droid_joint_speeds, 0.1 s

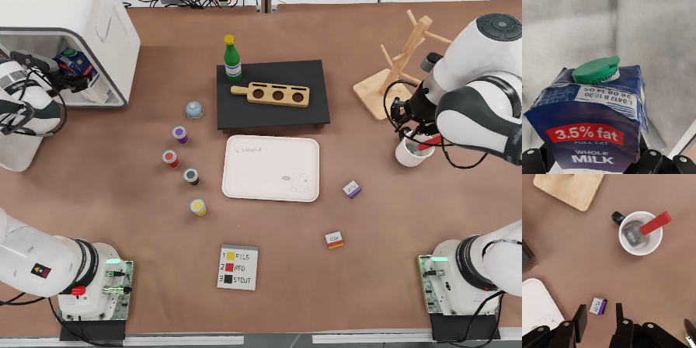R joints 28 -34 2 -154 3 121 60, 308 -335 263, 0 0 -100, -49 -87 0, 36. L joints -24 8 38 -141 -117 144 140, 578 603 162, 75 -31 -59, -37 -93 2, 77. Camera -96 26 1037, 35 1 -94, -1 -100 -2

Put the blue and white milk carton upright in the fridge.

[0.00, 0.00, 0.00, 0.00, 0.00, 0.00, 0.00, 0.59, 0.00, -0.01, 0.00, 0.00, 0.00, 0.01, -0.01, 0.13]
